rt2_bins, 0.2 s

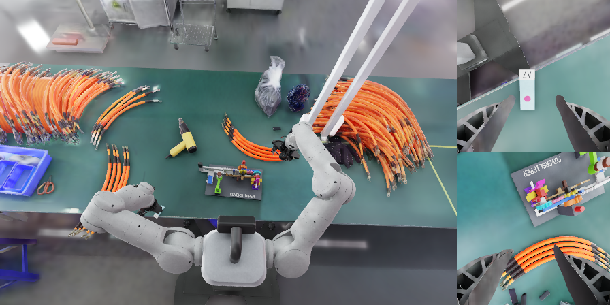R 503 -231 267, 8 20 -98, 47 86 21, 58. L 253 436 62, 2 2 -100, 44 90 3, 58. Camera -104 26 1395, 48 0 -88, 3 -100 1

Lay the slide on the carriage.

0 128 128 128 128 128 128 74 118 128 126 125 131 127 74
